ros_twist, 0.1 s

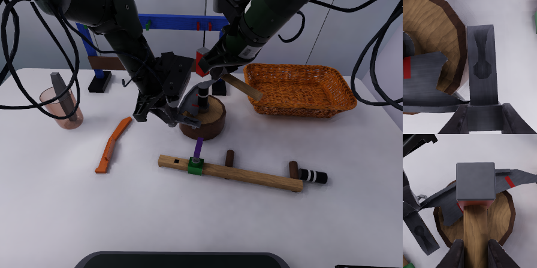R 364 -63 193, 36 34 -87, 68 -73 0, 16. L 340 40 93, -3 -34 -94, -97 25 -6, 24. Camera -19 -18 439, 65 -3 -76, 0 -100 3

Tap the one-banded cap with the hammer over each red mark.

right_twist: {linear: {x: 0.000, y: 0.000, z: 0.000}, angular: {x: 0.00, y: 0.00, z: 0.00}}
right_gripper: {position: 0.000}
left_twist: {linear: {x: -0.025, y: 0.004, z: -0.002}, angular: {x: 0.04, y: 0.01, z: 0.00}}
left_gripper: {position: 0.000}
